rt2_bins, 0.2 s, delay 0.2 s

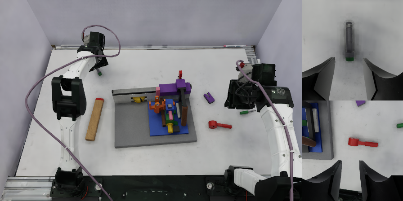R 262 -294 220, 57 16 -81, 5 -99 -15, 30. L 577 283 68, 57 28 -78, 45 -90 0, 48. Camera -168 9 954, 52 0 -86, -1 -100 0

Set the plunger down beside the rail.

0 129 121 126 124 126 130 170 128 128 128 128 129 128 121
